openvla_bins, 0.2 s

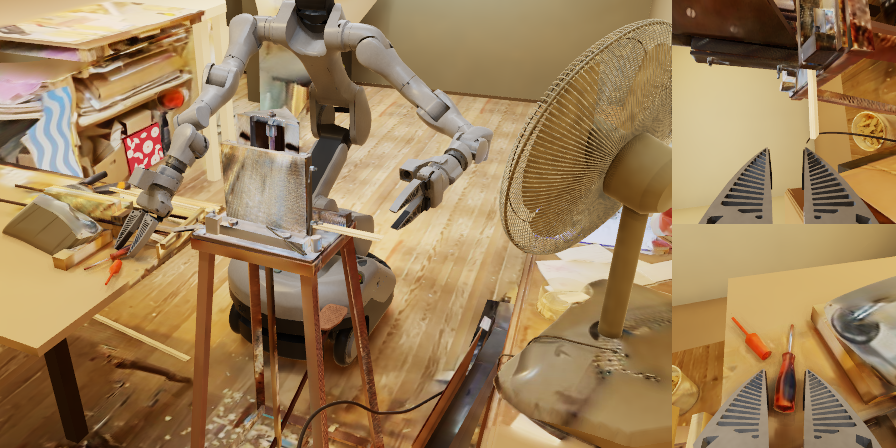R -548 64 1667, -46 87 -20, -77 -28 57, 49. L 142 -17 1491, -61 55 -57, 11 77 63, 43. Base. Camera 825, 0 -89 -46

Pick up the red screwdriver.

128 128 128 128 128 128 104 128 128 128 128 128 128 95 128 128 128
